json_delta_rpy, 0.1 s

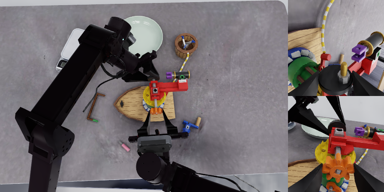R 296 -26 132, 98 3 -22, 6 -99 13, 39. L 418 -13 136, -16 -72 -68, 5 -69 72, 40. Camera 148 13 748, 32 0 -95, 0 -100 0

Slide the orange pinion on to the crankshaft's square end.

{"right": {"position": {"x": 1.2, "y": 0.2, "z": 0.1}, "grip": 0.00}, "left": {"grip": 0.00}}
